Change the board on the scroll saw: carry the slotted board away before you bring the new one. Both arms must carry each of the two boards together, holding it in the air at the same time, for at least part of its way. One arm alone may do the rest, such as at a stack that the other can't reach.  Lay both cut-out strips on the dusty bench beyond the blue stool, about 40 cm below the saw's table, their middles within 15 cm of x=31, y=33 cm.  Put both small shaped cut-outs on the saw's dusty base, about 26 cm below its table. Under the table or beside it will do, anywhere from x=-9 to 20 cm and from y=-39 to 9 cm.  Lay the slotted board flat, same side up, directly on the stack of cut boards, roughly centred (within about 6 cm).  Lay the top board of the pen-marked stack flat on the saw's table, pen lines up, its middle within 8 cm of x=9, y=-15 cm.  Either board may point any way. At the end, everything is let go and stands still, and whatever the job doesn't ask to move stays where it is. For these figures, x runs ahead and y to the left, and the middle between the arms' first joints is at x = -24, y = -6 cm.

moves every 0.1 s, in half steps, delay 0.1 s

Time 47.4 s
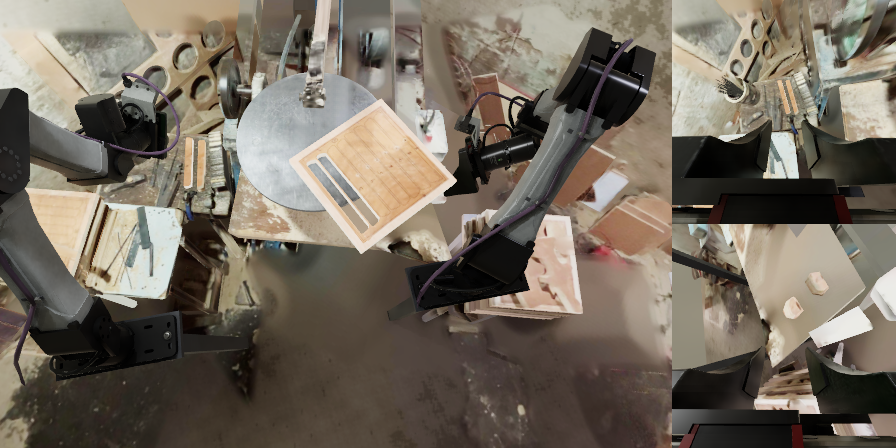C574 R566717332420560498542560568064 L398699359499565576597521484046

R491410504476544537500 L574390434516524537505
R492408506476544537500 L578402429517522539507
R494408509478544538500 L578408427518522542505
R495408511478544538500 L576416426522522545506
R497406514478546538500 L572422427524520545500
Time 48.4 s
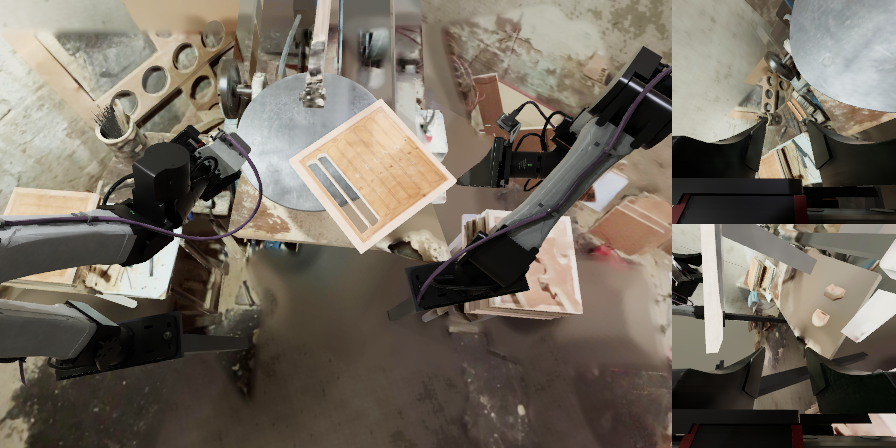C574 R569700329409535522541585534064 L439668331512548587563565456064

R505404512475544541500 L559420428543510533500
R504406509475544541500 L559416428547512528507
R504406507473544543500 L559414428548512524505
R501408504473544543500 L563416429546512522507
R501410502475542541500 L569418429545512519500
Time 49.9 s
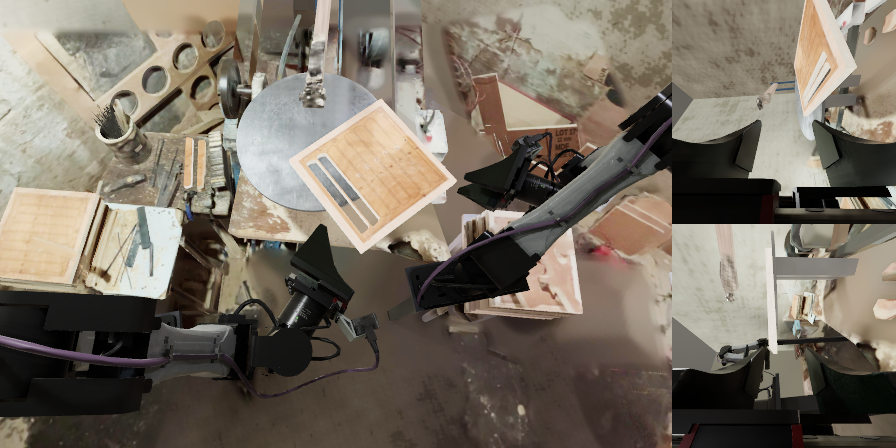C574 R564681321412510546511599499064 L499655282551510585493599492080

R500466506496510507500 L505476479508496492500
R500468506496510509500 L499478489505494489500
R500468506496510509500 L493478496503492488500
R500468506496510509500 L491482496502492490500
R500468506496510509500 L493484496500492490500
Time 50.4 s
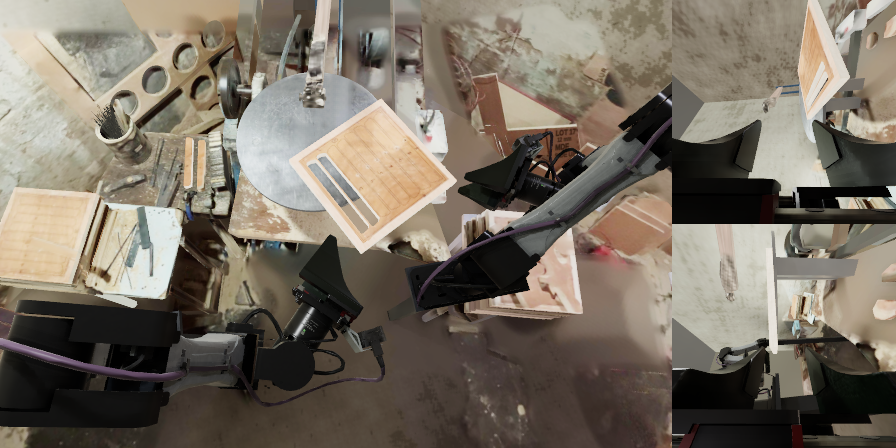C574 R565680321412511546512599499064 L501655279553507585492600497080

R500468506496510509500 L493484496500494490500
R500468506496510509500 L493484496500494490500
R500468506496510509500 L493486496500494490500
R500468506496510509500 L493486496500494490500
R502472507496510509500 L493486496500494490500
R504478509497508505500 L493486496500494490500
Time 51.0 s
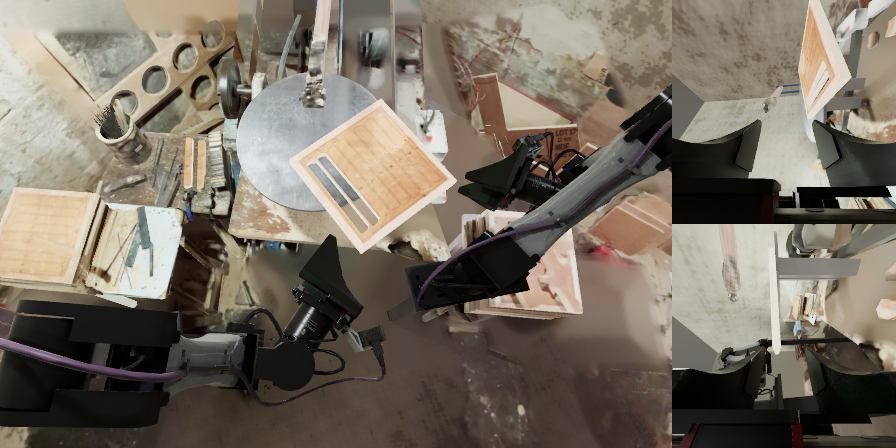C574 R564678321412509547510599499064 L501654279553507585492600497080

R502488507497506503500 L493486496500494490500
R501492504 L493486496500494492500
R499494504 L493486496500494492500
R499494504 L493486496500494492500
R501496504 L493486496500494492500
R501496502 L493486496500494492500
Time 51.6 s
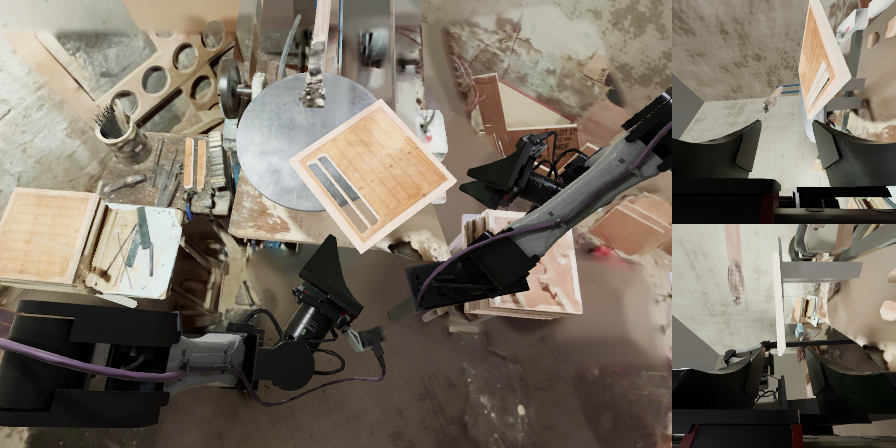C574 R565677321413509549509600498064 L501654279553507585493600497080

R501496502 L493486496500494492500
R501496502 L495486495500496492500
R501496502 L495488495500496492500
R501496504 L495486495500496492500
R499496504 L495488495500496492500
R500496502 L497486495500496492500
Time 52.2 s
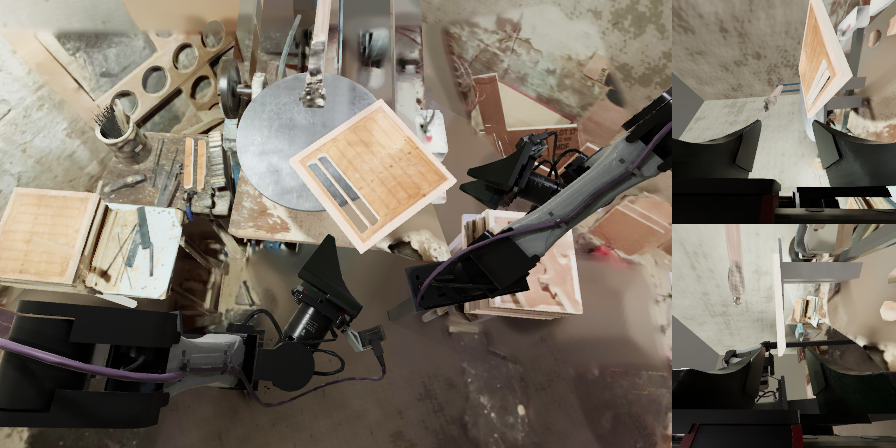C574 R565677321413509549509600498064 L501654279552507585493600497080

L497488495500496492500
L497488495500496492500
L497488495500496492500
L495488495500498492500
R487496503498492501500 L495488495500498492500
R474496504498486501500 L495488495500498492500
R456498503498474500500 L495490495500498492500
R439498503498466500500 L495490495500498492500
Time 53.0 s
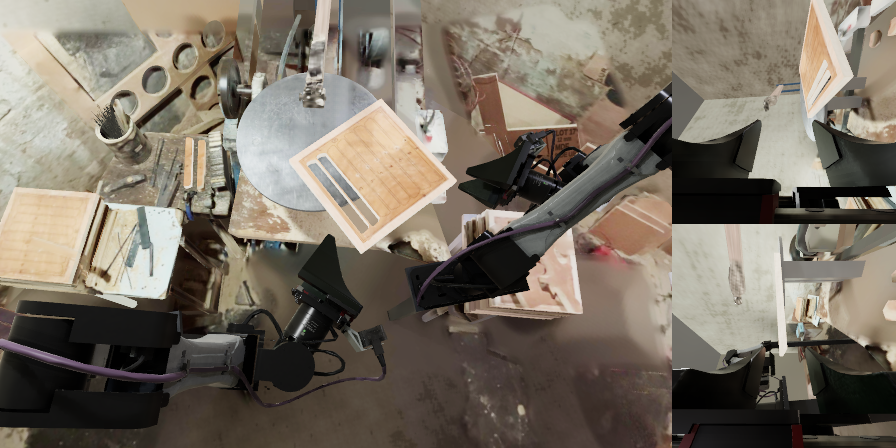C574 R563676322412508546508600498064 L501654279551506586494600497080

R436498500500464500500 L495492497500496494500
R445498499500468500500 L494492499
R464500497500478500500 L494494499
R470500497500484500500 L496494499
R474500496500486500500 L496494499
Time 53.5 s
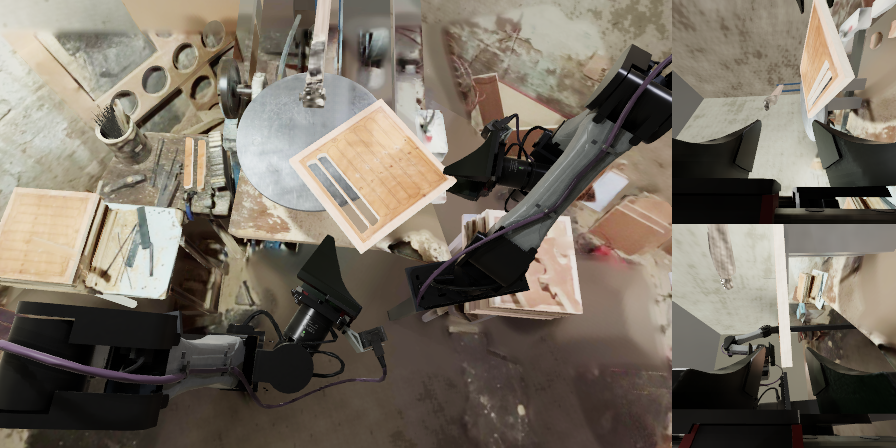C574 R552676321404508527508600499064 L501653279551505586495600497080

R474500496500486500500 L496494499
R476500496500486498500 L496494499
R478500497500488498500 L496494499
R486500499500490498500 L497494497
R490502500500494500500 L499494498
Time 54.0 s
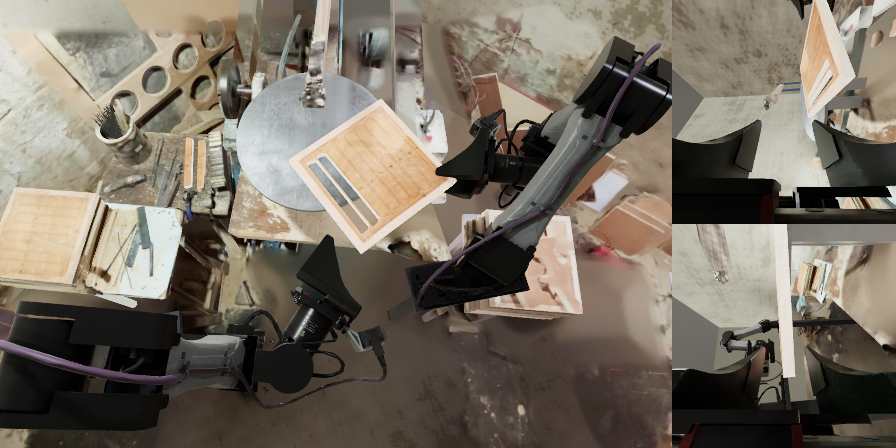C574 R548675321402509520509600499064 L500653279551505586495600497080

R494504499 L500494498
R494502499500498500476 L500494500
R494500499500498500476 L500494500
R496498499500498498460 L500496500
R496496499502496499475 L500496500
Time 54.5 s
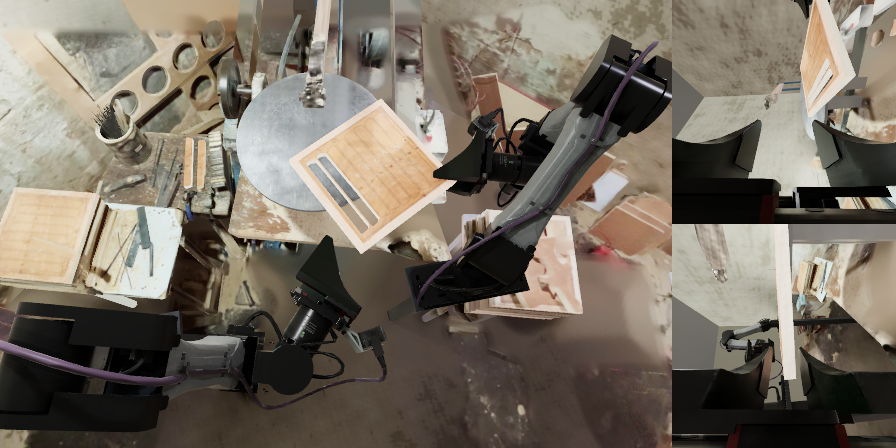C574 R548675321402509519509600500035 L500653278550505586495600497080

R496494499505496497470 L500496500
R496492499505496497484 L500494500
R496494499505496497485 L500494500
R496498499505496497486 L500496500
R496500499503496497486 L500496500
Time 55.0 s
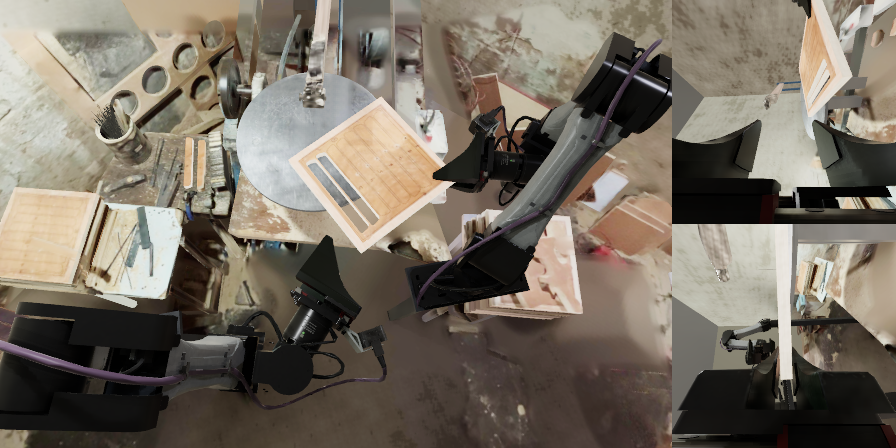C574 R547673321402509519509600500015 L500653278550505586495600497080

R496502499 L500494500
R496502499 L500494500
R496504499 L500496500
R497504497 L500496500
R496504499 L500496500
R496504499 L500494500
R496504499 L500496500
R497504497 L500496500
R496504499 L500496500
R496504499 L500494500
R496506499 L500496500
R497506497 L500496500
R497506497 L500496500
R497506497 L500496500
R497506497 L500496500
R497506497 L500496500
R497506497
R497506497
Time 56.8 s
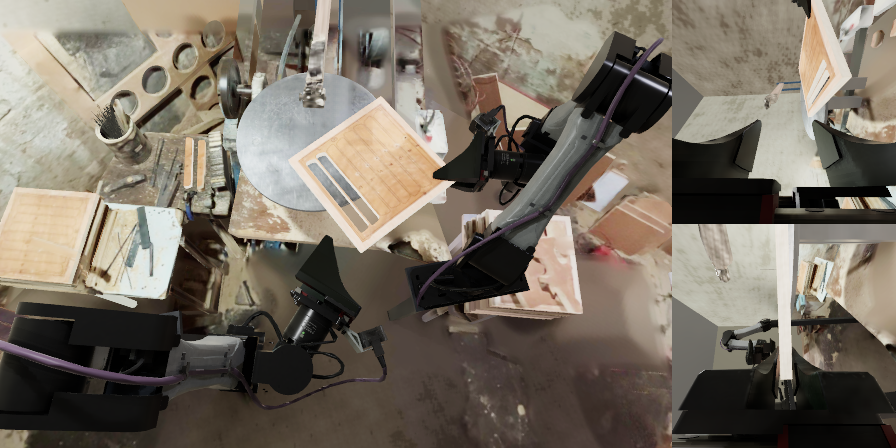C574 R547673321402510519510600500015 L500653278550505586496600497080

R499506498
R499506498
R500506498
R500506498
R500506498
R499506496
R499490496
R500472498
R500450500504500499490
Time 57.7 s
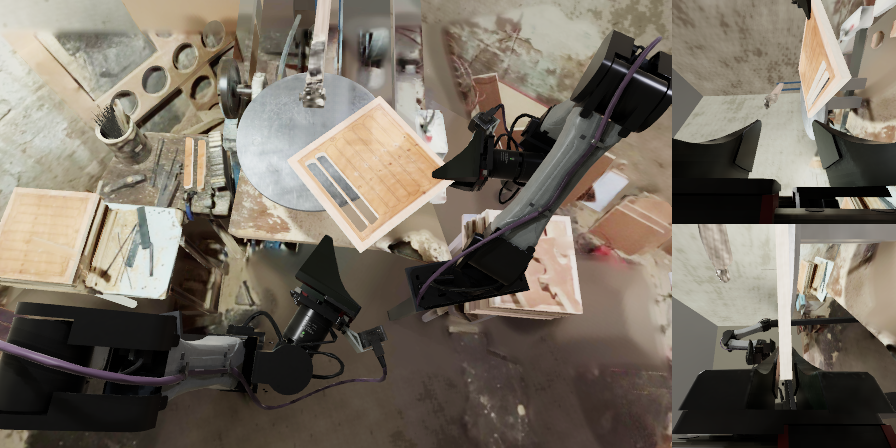C574 R547672321402510518510599501015 L500653278550505586496600497080

R498432500
R486408507493512502490
R473388516486520507490
R469390523481526510490
R469400533474532514490
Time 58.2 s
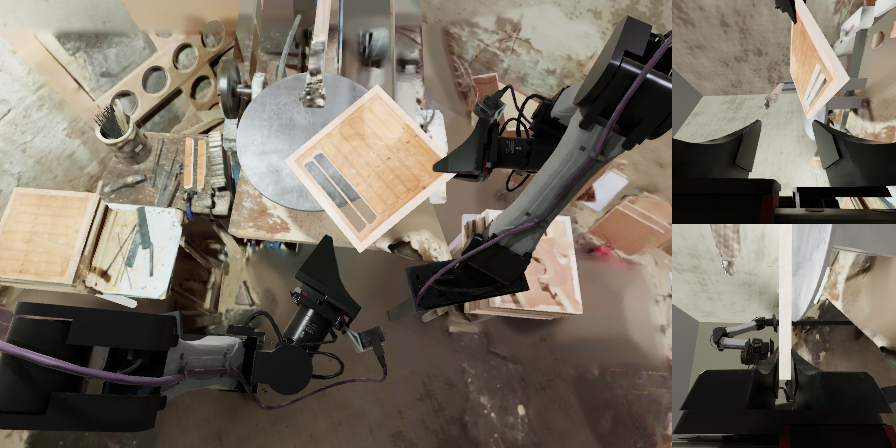C574 R544661320403517518519597512014 L500653278550505586496600497080

R479424536470534519490
R487440536472534520490
R494454533476530521490
R499460531480526522490
R499464531484524521490
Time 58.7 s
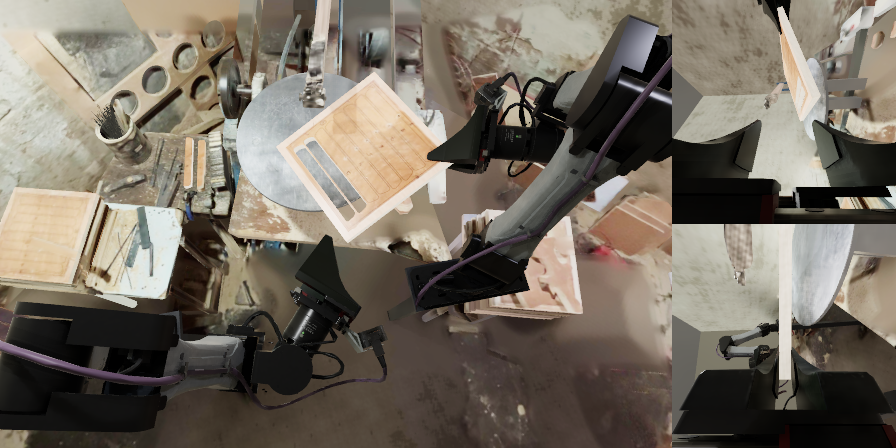C574 R541654321405520522522597505014 L500653278550505586496600497080

R499464529486524521490
R499464529488522522490
R499464529488522522490
R499462529488522522490
R499462529488522522490
R499462529488522522490 L502524500499500498500
R499462529488522522490 L504546501495498495500
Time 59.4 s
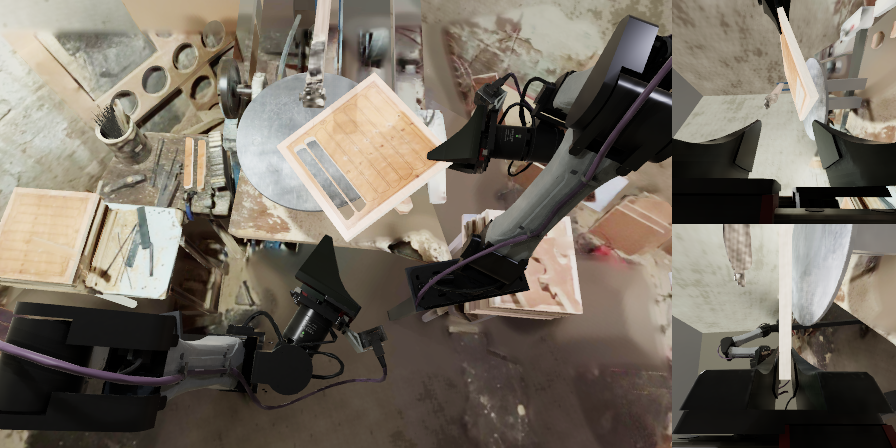C574 R541654321405521522522597504014 L500653278550505586496600497080

R499462529488522522490 L516568520493492488500
R500464527488522522490 L526584537491486485500
R500468523489520520490 L522568536493486488500
R501474519490516516490 L518540550495484486500
R502480517491512512490 L516524551497484487500
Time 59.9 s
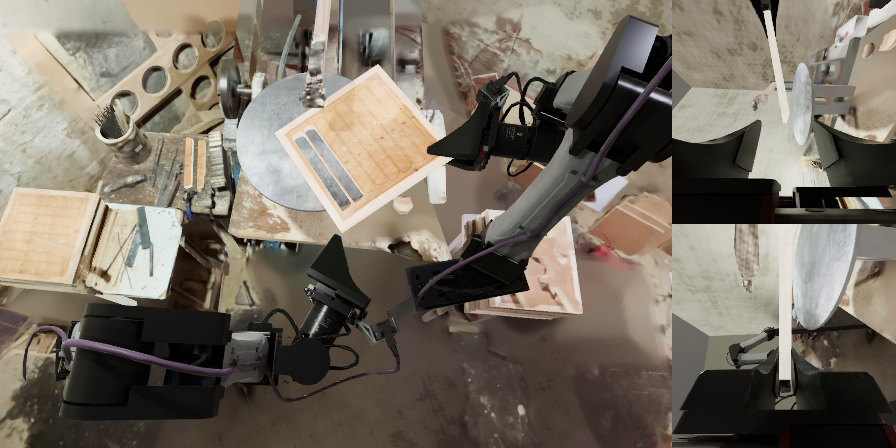C574 R541652323405517526518598502014 L504661281547504588505600493080

R500482515491510510490 L518522552499484489500
R503484513491510510490 L508528541499488498500
R503484513491510510490 L504532534498490501500
R503484513493510511490 L502532532499492504500
R503484513493510511490 L504534532499492504500
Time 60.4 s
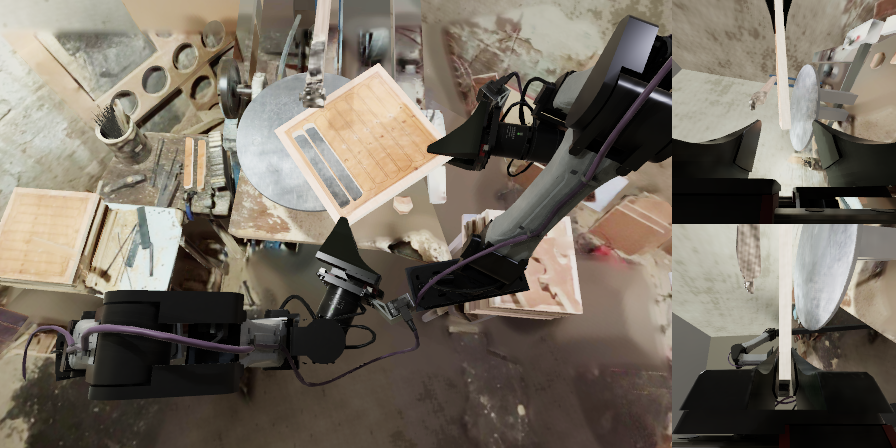C574 R540651323405516527517598501014 L508659288540500592517598493080

R503484513493510511490 L502538532499492506500
R502486515493510511490 L500538525500494508500
R502486515493510511490 L500536525500494508500
R502486515494510509490 L498536524500494508500
R502486515494510509490 L499534529499494506500
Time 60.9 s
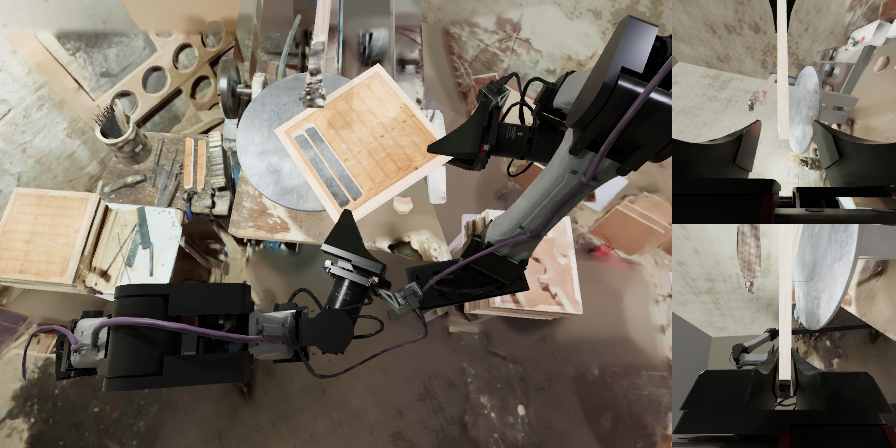C574 R540651323405516527517599501014 L510659292537499593521598493080

R502486515494510509490 L498534526500494508500
R502486515494510509490 L497534520500496508500
R502486515494510509490 L497538514500498510500
R502486515494510509490 L495538511499498512460
R502486515496510509490 L495536511500498510460
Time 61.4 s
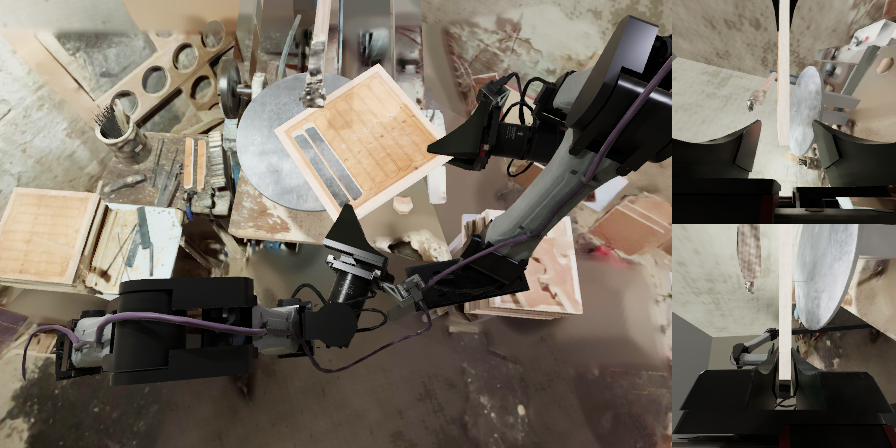C574 R540651323405516527517599500014 L511659294535498594522597494080

R503488513496510509490 L495536511500498510460
R503490511496508507490 L495536511500498510460
R504490509496508507490 L495536511500498510466
R502488509492508508490 L495538511499498512486
R502488509492508508490 L496536509499500514486
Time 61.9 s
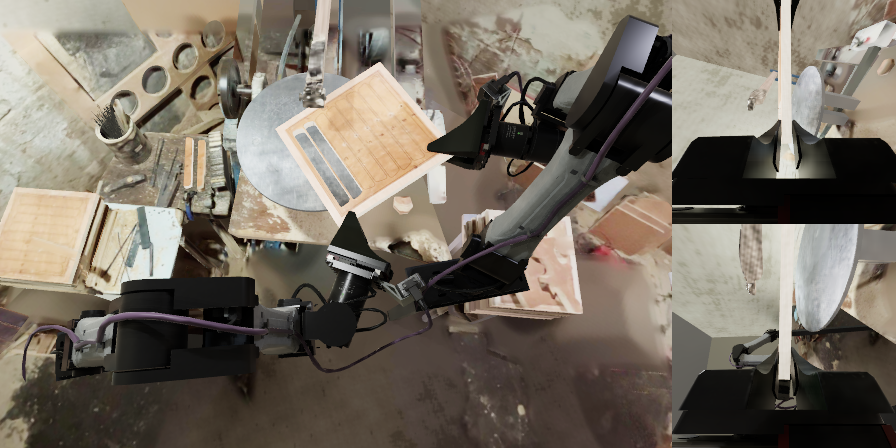C574 R540651324405515528517599502015 L511659294534497594524597494016

R500488508492508508490 L496532509499500514486
R500486508489508510490 L494528507499500514490
R502486509489508510490 L494528509499500514490
R502486509489508510490 L494528509499500514490
R502486509489508510490 L494528507499500514490
R502486509489508510490 L494528509499500514490
R502486509489508510490 L494528509499500514490
R500486508489506510490 L494528509499500514490
R500486508492506508490 L494528507499500514490
R500486506492506508490 L494528507499500514490
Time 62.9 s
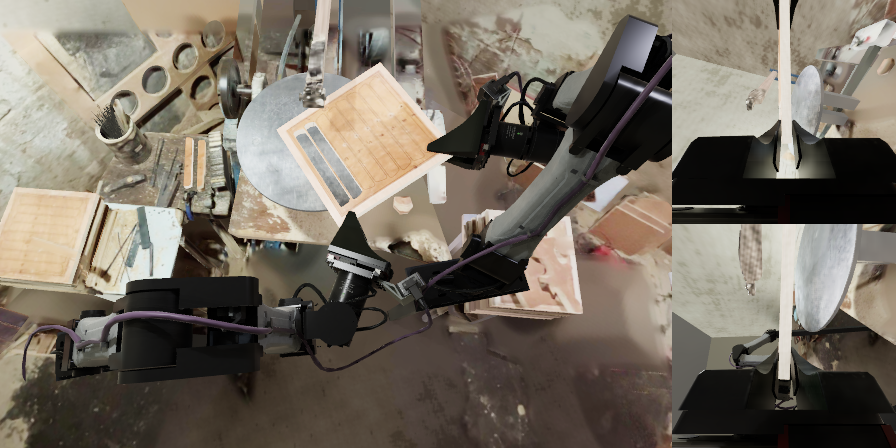C574 R541651324405515528516599502015 L511659294534497594524597494016

R499484506492506508490 L495528505499500514490
R499484506492506508490 L495528505499500514490
R499484506492506508490 L495528505499500514490
R499484506492506508490 L495528505499500514490
R499484506492506508490 L495528505499500514490
R499484504492506508490 L495526505499500512490
R499484504490506508490 L493524502499500512490
R500484502490504508490 L493524502497500512490
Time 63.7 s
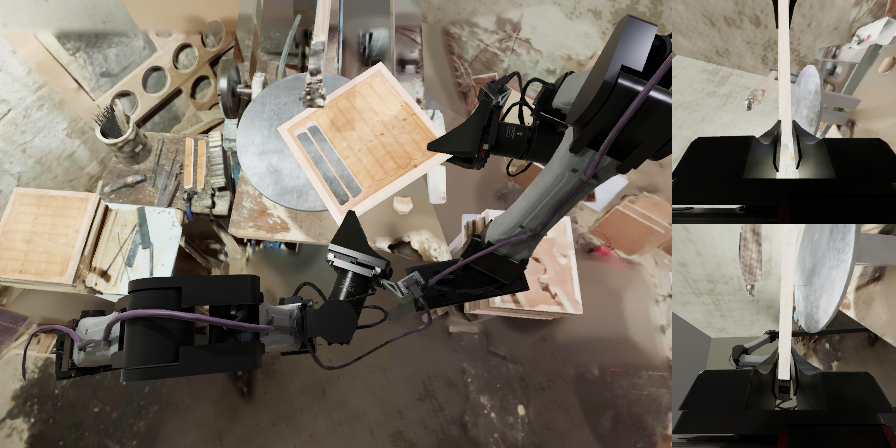C574 R541652324405515529516599502015 L511660295534498594523597494016

R500484502490504508490 L494522500498500510490
R500484502490504508490 L494522500498500510490
R498484501490504508490 L494522500498500510490
R498482501490504508490 L496522501498500510490
R500482502490504508490 L496522501498500510490
R506482501490508508490 L499518504498504510490
R512482501490512508490 L502516507498508510490
R529480499490518508490 L513506516498516510490
R540478498490524508490 L519498521496522509490
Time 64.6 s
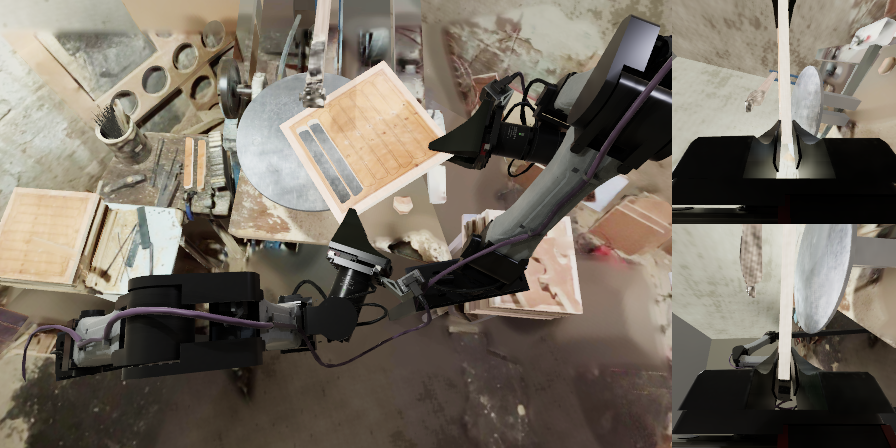C574 R542652325406515531516599502015 L511660296535498593522597494016

R549476494490530508490 L529486526496530507490
R554474491490534508490 L533474527496534507490
R554472489492534508490 L536472530497538505490
R552472488494534507490 L540472529497540503490
R550470490495532505490 L544476530498540501490
